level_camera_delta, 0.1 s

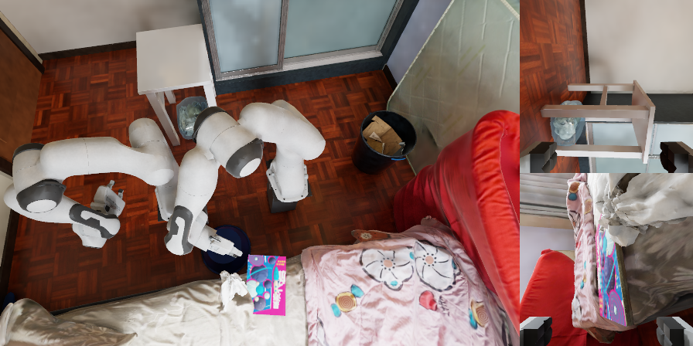R -89 1141 189, 88 25 -40, -23 97 10, 77. L -677 1258 516, 13 5 99, 1 -100 5, 77. Camera 1188, 0 90 43, 100 0 0

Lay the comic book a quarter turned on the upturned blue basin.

R502497495500500500501 L500500500500500500501
